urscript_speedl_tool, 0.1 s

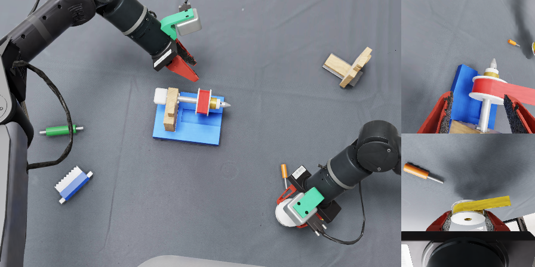R 180 876 45, -48 78 -41, 64 -1 -77, 53. L -20 806 312, 67 66 -35, 11 -55 -83, 46. Camera 921, 0 97 22, 100 0 0

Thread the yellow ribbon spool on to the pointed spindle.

speedl(in_tool([-0.037, -0.025, 0.034, 0.04, -0.03, 0.04]), a=5) # right
rq_move(223) # right
speedl(in_tool([0.000, 0.000, 0.000, 0.00, 0.00, 0.00]), a=5) # left
rq_move(135) # left
